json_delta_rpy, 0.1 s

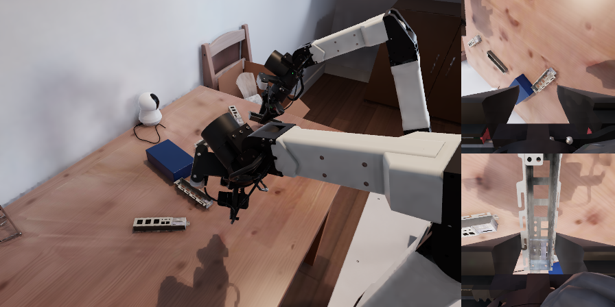R 470 -214 82, 37 34 -86, -61 79 5, 35. L 346 171 168, 44 -44 -78, -32 74 -59, 53. Camera 92 581 628, 42 -66 -62, -85 -53 0

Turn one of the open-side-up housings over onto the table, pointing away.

{"right": {"position": {"x": -4.1, "y": 11.0, "z": 5.1}, "rotation": {"roll": 2.1, "pitch": -2.7, "yaw": 1.6}, "grip": 0.00}, "left": {"position": {"x": 4.6, "y": -6.7, "z": -0.3}, "rotation": {"roll": -2.3, "pitch": 2.9, "yaw": -0.2}, "grip": 0.59}}
